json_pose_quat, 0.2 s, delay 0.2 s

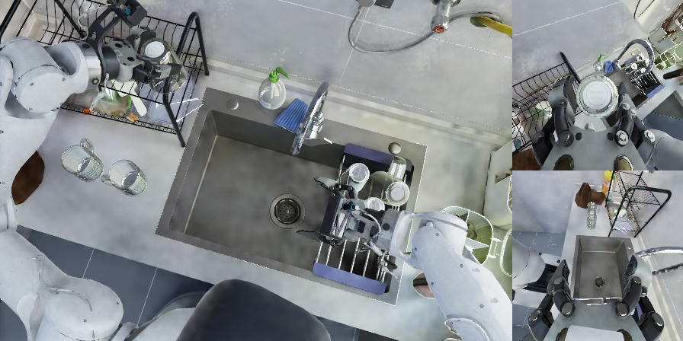R 376 14 330, -12 93 -36, 97 18 14, 102. L 479 381 428, 73 -36 -57, -34 -93 15, 69. Camera 185 19 1173, 23 13 -96, 49 -87 0
{"right": {"position": [0.376, 0.014, 0.330], "rotation": [0.395, -0.497, -0.658, -0.404], "gripper": 0.102}, "left": {"position": [0.479, 0.381, 0.428], "rotation": [0.146, 0.879, -0.118, 0.438], "gripper": 0.069}}

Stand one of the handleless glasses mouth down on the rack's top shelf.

{"right": {"position": [0.377, 0.014, 0.330], "gripper": 0.103}, "left": {"position": [0.462, 0.445, 0.485], "rotation": [0.050, 0.882, -0.101, 0.457], "gripper": 0.028}}
